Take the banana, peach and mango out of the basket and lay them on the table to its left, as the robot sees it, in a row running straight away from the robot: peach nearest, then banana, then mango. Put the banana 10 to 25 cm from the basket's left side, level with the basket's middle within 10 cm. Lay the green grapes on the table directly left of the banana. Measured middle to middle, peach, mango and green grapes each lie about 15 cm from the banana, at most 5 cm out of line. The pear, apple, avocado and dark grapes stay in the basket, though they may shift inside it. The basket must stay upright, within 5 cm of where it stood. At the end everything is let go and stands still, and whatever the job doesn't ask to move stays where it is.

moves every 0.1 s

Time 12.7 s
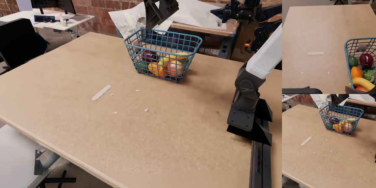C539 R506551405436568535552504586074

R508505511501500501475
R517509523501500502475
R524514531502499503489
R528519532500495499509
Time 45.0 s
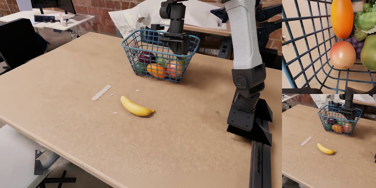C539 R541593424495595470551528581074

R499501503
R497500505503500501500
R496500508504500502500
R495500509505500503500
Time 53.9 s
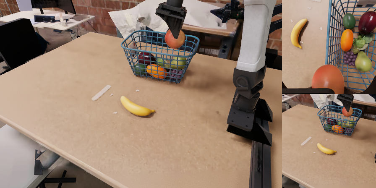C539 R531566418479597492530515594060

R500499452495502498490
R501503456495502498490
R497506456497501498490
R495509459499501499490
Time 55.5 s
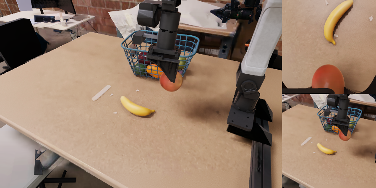C539 R524587374489598481520521596060

R496531484503502498490
R494534487502503499490
R494539488503503499490
R496544485502503498490
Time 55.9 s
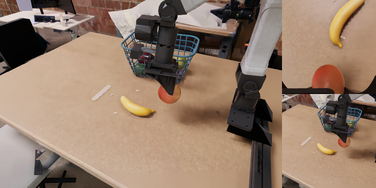C539 R522596369490598481519521596060

R497545486502502498490
R496539491503503499490
R495533496503504500490
R497529498503504500490
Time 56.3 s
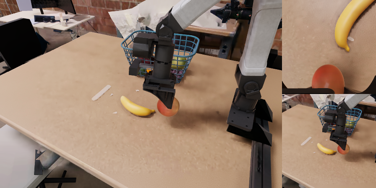C539 R521606365491598480518521596060

R499526499503504500490
R502523500503503499490
R504519500503503499490
R505517501503502498490
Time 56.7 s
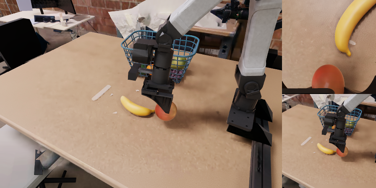C539 R519610364489597481519521596060

R506517501503502498490
R507518501503502497490
R508519501503502497490
R508519501502502496490
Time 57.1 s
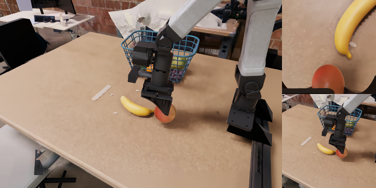C539 R519613364488597481519521596060

R508515501502502497490
R508512501503502497490
R509510501503502497490
R509509501503502497490
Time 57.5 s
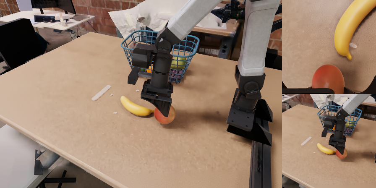C539 R519614364488597481519521596059

R509509501502503497490
R510509500502502496490
R508507500502502497490
R505505501502501498490
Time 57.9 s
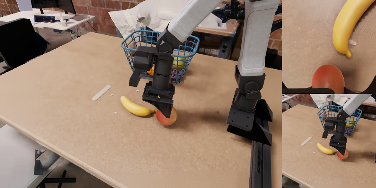C539 R520616364490598482520519596059

R502502501
R502502501
R502502501
R502502501
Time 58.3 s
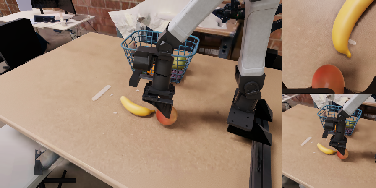C539 R520616364490598483521519596059

R502502501
R502502501
R502502501
R502502501
R502502501
R502502501
R502502501500500499516
R502502501500500499516
R502502501500500499515
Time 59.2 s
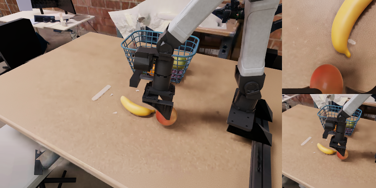C539 R521617364491598483521518596075

hold
R497497500
R497497500
R498483502
R500469503
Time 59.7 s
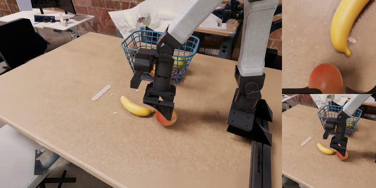C539 R522617364493598483522518596074

R501458506
R501450510
R504444522500499504500
R510441530500497504500
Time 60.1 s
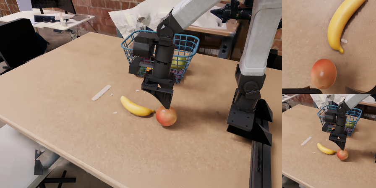C539 R520605369488598485523517596074

R514439539501496504500
R515437542502495504500
R515440544502494503496
R516444545502493502496
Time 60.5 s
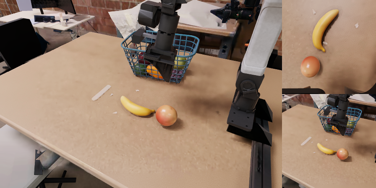C539 R521588386482598490524514596070

R515454541501492501500
R515464536499492500500
R513474531497491498500
R511485517496492497500
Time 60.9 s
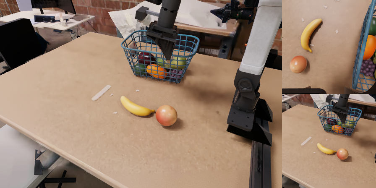C539 R522577402479598494522510597069

R508488518494492499500
R507488522493492501500
R504487532493493503500
R503489524494494503500
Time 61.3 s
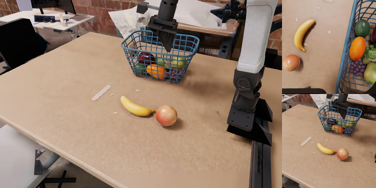C539 R524575411480598492520512597069

R501492521493493504500
R499495521491492504500
R497496529490492505500
R500497521492494505500
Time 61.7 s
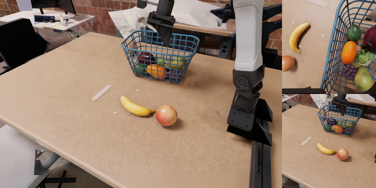C539 R523575422477597488517516597069

R498501519492494505500
R495503519492493505500
R491504522493494505500
R489513523493495505500
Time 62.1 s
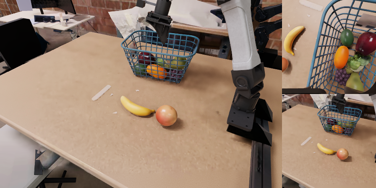C539 R521578434475595483513521597069

R490517520493496504500
R491513512494496504500
R488517506495496504500
R488517503496497504500
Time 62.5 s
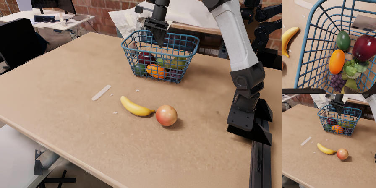C539 R519585439475594479512525596069

R485518505497497504500
R485514506498497505500
R485513507500498505500
R487509506501498506500
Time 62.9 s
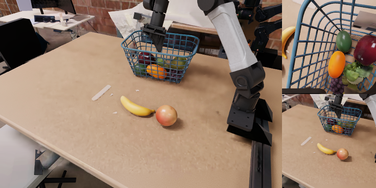C539 R517591440476594476512527595069

R487509505501498506500
R489511503500498505500
R491513500498498504500
R492515498498498503500
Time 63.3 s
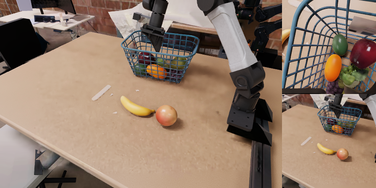C539 R516593442474594479511525596069

R492515497497498503500
R492514496497498503500
R492511497498498503500
R492509496498498503500
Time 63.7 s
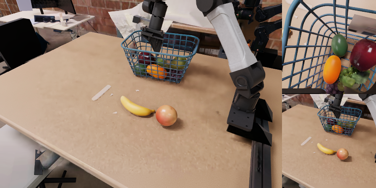C539 R515596442474594479511525596069

R493506495498498503500
R493505495498498503500
R494504495497498503500
R494503495497498503500
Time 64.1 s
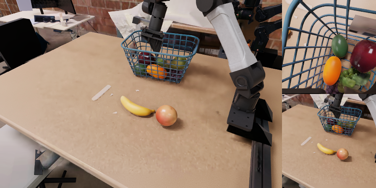C539 R515596442473594478511525596069

R495503496498498502500
R496502497
R498501498
R499501500
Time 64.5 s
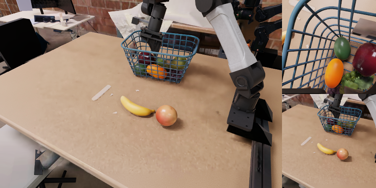C539 R514597441472593476509527596069

hold
hold
hold
hold
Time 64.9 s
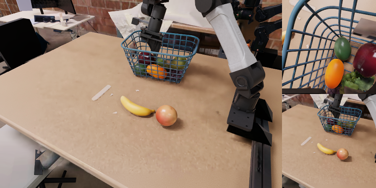C539 R514597441472593476509527596069

hold
R500511502
R500523503500500501500
R500534503
R501537502
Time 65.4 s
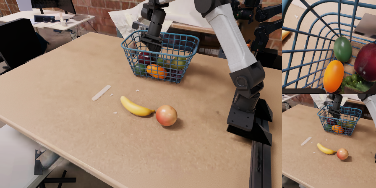C539 R514603440472593475508528596069

R499530503
R497522505
R496516506
R497515505
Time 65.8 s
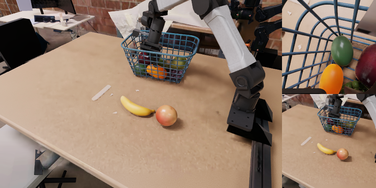C539 R513611441472593475508528596069

R499512503
R500512501
R500511501
R501511500
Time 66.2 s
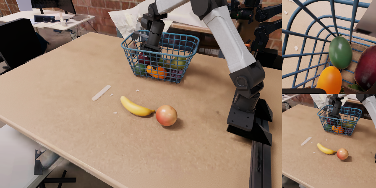C539 R513614442472593476508527596069

R501510500
R501510500
R501510500
R501508500
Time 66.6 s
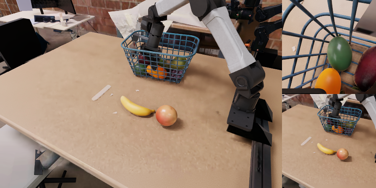C539 R513616442472593476508527596069

R502506499
R502504499
R502503499
R502502499
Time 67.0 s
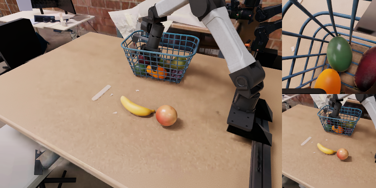C539 R513617442471593476508527596069

R502502499
R502502499
R502501500
hold
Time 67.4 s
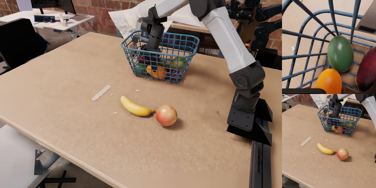C539 R513617441472593476508527596069

hold
hold
hold
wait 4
R500500500499500500460
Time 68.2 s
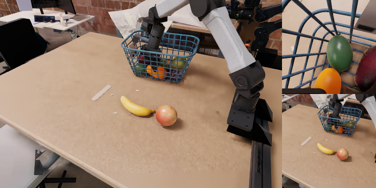C539 R513617442471593476508528596063

R500500500499500500460
R500500500499500500460
R500500500500500500460
R500500500500500500460
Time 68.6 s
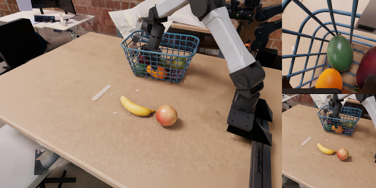C539 R513617442471592475508528596050

R500500500500500500460
R500491501
R500482502
R498467504501502501490
R497453504502504501490
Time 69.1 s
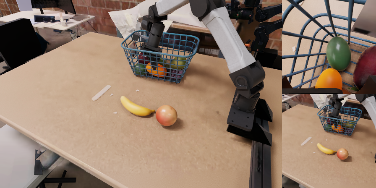C539 R513615443471592476508527596050

R493437503503507503490
R489422502505510505490
R484408501507514508490
R486420498507511508490
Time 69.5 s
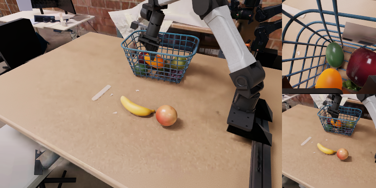C539 R510604445468592480513525596050

R484417496508512509490
R481419489506514510490
R475416484506516510490
R479429483505512509490
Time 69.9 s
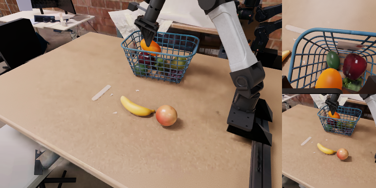C539 R504585447458590492523519595050

R478433479504512508490
R479438475503513507490
R476445469502514506490
R473449464502514505490
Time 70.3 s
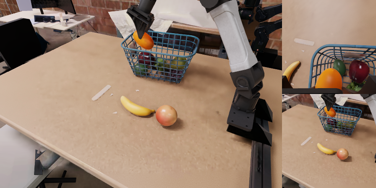C539 R496574441453588496530520593050

R481455472503511504490
R481465474502512503490
R479472475502513502490
R484474481503512502490
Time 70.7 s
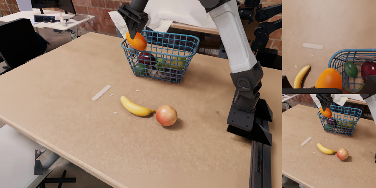C539 R489572432454589496536522590050

R480481479502512501490
R477487476501512501490
R476492476500512501490
R474502476499512499490
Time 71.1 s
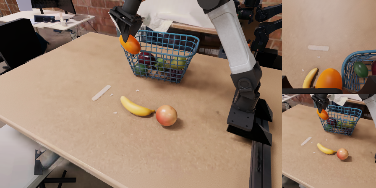C539 R482572424455589497542524587050

R475512478497512498490
R475522479496513496490
R481521487497511496490
R480523488498511496490
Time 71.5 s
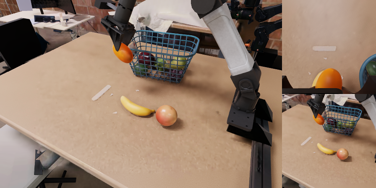C539 R475579417460591495549527583050

R478523489499511497490
R473525487499511498490
R477518489500509499490
R475518490501509500490
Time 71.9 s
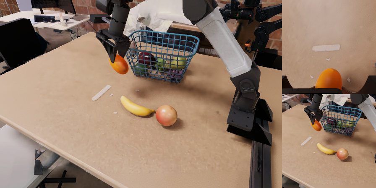C539 R471589412465593493555527579050

R473518492502509501490
R470522493502510502490
R474517494503508502490
R474518494503507503490
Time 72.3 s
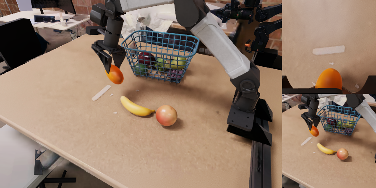C539 R465599409467594493560527576050

R472519495504506503490
R471523495504506504490
R474527495503505503490
R477523495503505503490
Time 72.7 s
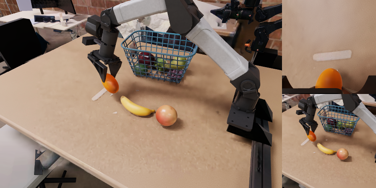C539 R460609406467594493561527575050

R480516498504504503490
R483512500504504503490
R486510501504504503490
R487507501504504503490
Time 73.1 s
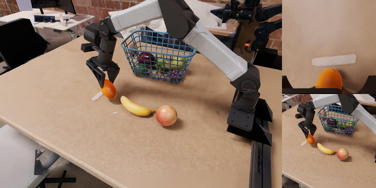C539 R457614406466594494561527574050

R489504500503504503490
R492505499503503502490
R494508498502503501490
R496510497502503500490
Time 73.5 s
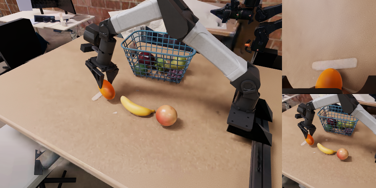C539 R456615406464593495561527574050

R497508497502503500490
R497508497502503500490
R497508497502503500490
R496505498502503501490
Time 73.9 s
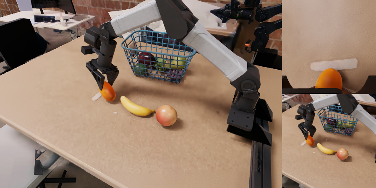C539 R456618406464593495561527574050

R496504497502503500490
R496503497502503500490
R496503497502503500490
R496503497502503500490
R496503497502502500490
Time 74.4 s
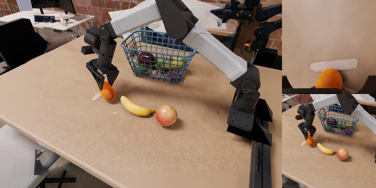C539 R456618406464593496562527573050

R497503497
R497503498
R497503498
R497503498
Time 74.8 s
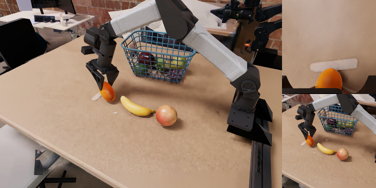C539 R456618406465593496563527573050

R497503498
R497503498
R498503498
R498503498
R498503498
R498503498
R498503498501500500525
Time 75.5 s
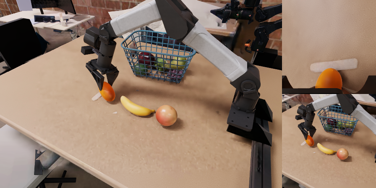C539 R456618406465593497563526573050

R498503498501500500525
R498503498501500500524
R500502497
hold
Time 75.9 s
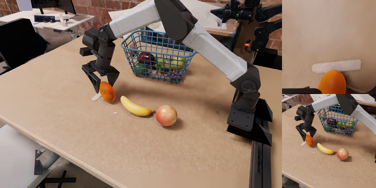C539 R455619405464593497562526574075

R502499503
R502499503
R507486502
R512473500
R521455501
R527433504
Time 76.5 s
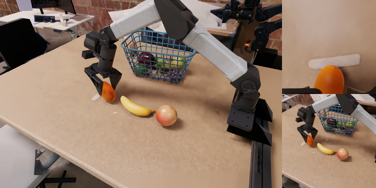C539 R458621404468595496563525573074

R519430507
R522420511503501502500
R530421511503501498500
R544423510503502493500
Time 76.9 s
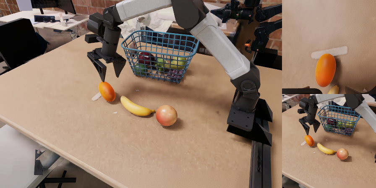C539 R464604406469595498566523571074

R535436509503501495500
R539431511504502495500
R545430516505503495500
R538441512504501496500
